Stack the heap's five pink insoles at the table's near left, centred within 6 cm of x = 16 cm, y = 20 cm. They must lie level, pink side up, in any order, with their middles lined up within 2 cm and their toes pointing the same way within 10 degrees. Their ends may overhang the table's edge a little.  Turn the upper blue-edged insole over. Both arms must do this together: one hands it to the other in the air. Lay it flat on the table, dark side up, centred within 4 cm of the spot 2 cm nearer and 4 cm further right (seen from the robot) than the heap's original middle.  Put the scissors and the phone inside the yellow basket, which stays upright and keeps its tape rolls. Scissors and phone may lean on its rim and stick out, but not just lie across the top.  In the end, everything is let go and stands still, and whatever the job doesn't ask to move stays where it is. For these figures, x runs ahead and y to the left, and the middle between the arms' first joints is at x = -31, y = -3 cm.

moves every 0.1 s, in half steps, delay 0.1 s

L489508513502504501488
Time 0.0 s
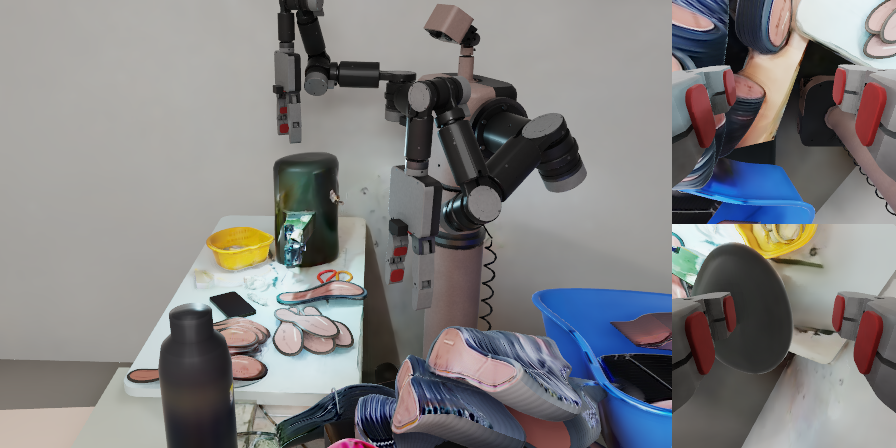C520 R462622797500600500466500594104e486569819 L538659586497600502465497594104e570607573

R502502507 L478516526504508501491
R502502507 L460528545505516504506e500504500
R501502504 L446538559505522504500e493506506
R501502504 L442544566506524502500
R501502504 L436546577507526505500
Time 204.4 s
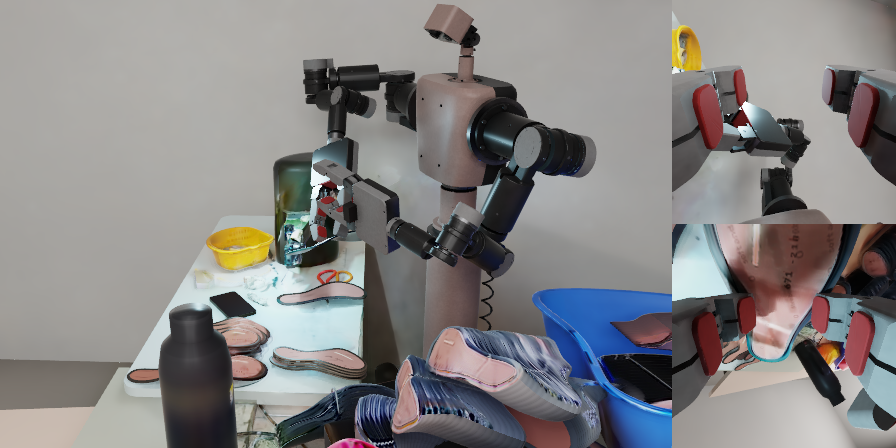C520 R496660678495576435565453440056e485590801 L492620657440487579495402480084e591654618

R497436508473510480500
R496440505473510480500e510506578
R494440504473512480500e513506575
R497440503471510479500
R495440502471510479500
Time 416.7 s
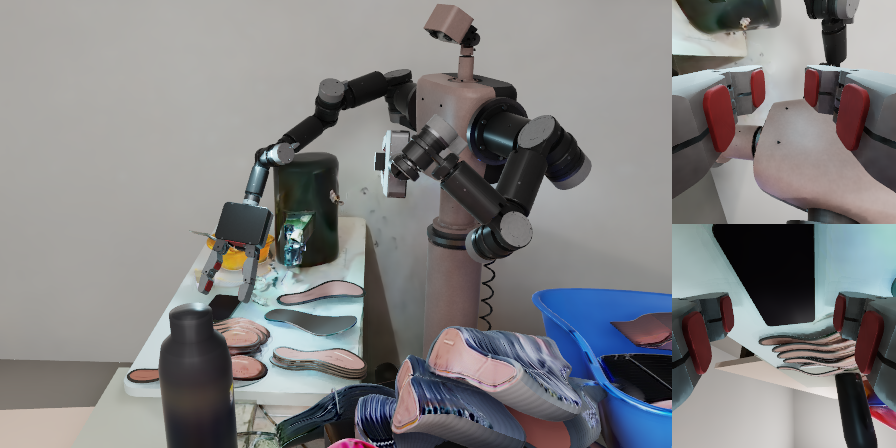C520 R422709687475579444591500459106e493599773 L533609672499522598509403522050e584618565

hold
hold
hold
L500500500500500500505
hold
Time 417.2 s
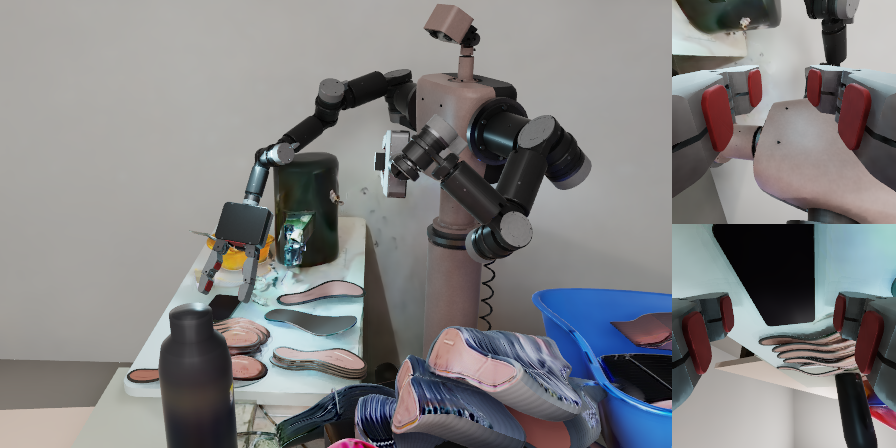C520 R422709687475579444591500459106e493599773 L533609672499522598509403522051e584618565

hold
L500500500500500500505
hold
hold
hold
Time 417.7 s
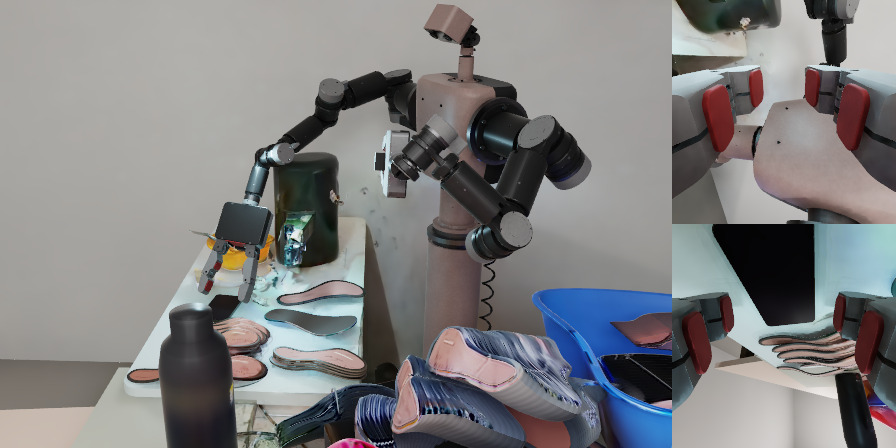C520 R422709687475579444591500459106e493600773 L533609672499522598509403522046e584618565

L500500500500500500507
R494510500497498501500
R487518502497496503500
R491522501
R496522499 L500500500500500500506
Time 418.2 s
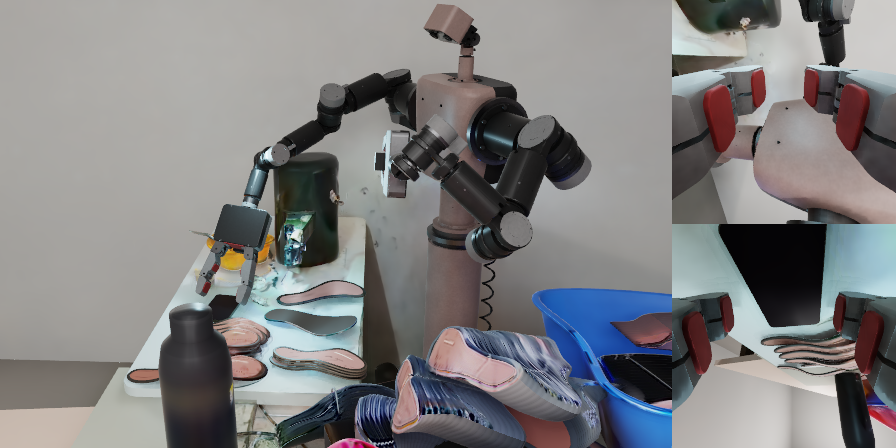C520 R420712687474578443592501460106e495604770 L533609672499522598509403522053e584618565

R498520499
R500514500
R500508500501498498460
R500504500501498498460e499522504 L500500500500500500506
hold
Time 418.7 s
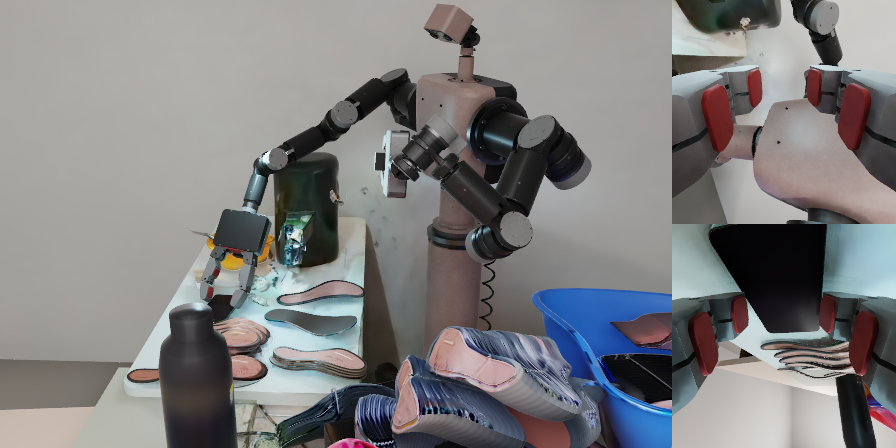C520 R420714687475578442592501461063e497609768 L533609672499522598509403522052e584618565

hold
hold
L500500500500500500505
hold
hold
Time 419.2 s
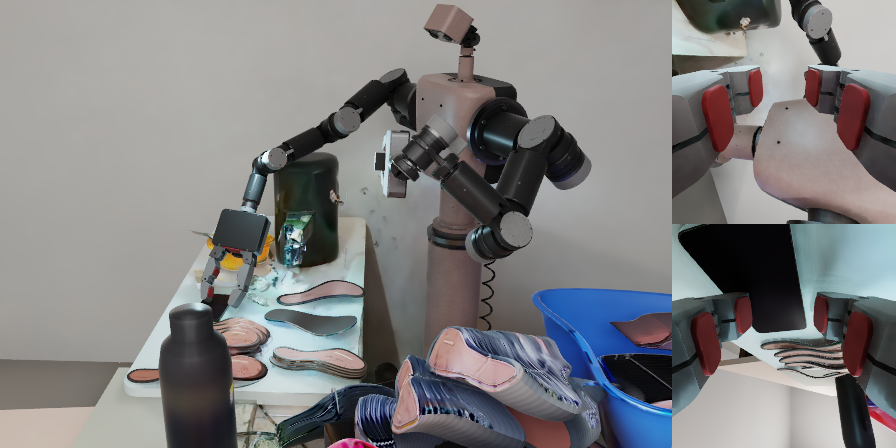C520 R419714687475578442592501461066e497611768 L533609672499522598509403522049e584618565

L500500500500500500505
L500500500500500500505
hold
hold
L500500500500500500506
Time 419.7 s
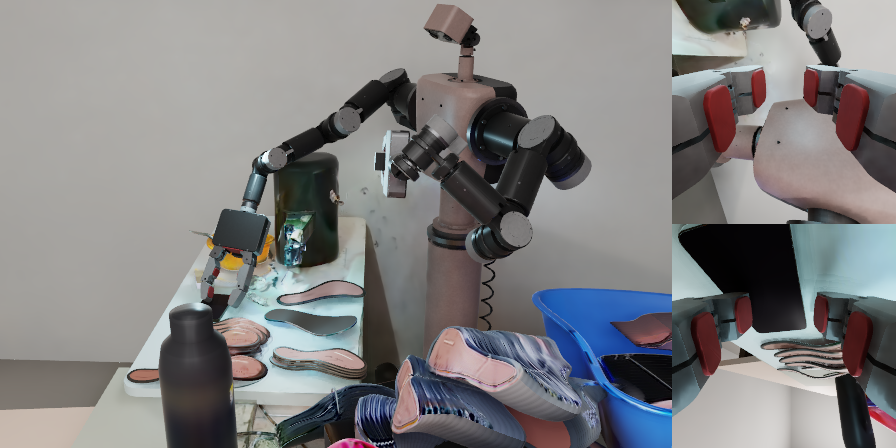C520 R419714687475578442592501461066e497611768 L533609672499522598509403522052e584618565

hold
hold
hold
L500500500500500500507
hold
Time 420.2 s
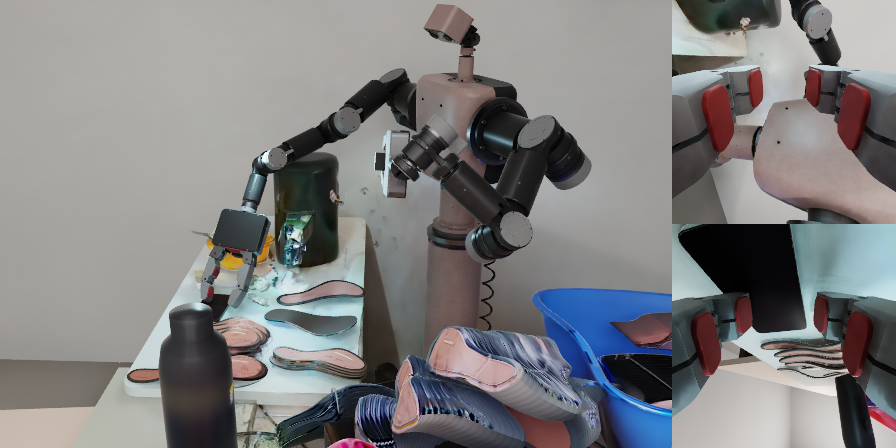C520 R419714687475578442592501461066e497611768 L533609672499522598509403522053e584618565

hold
hold
L500500500500500500506
hold
hold
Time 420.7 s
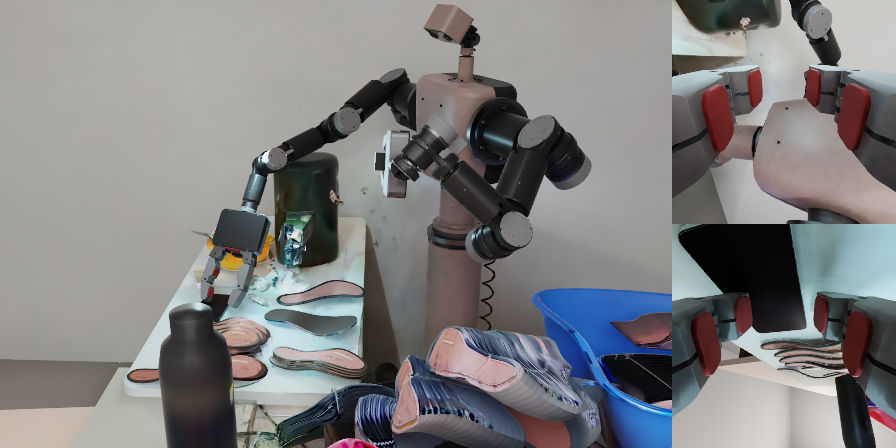C520 R419714687475578442592501461066e497611768 L533609672499522598509403522047e584618565

hold
L500500500500500500507
hold
hold
hold
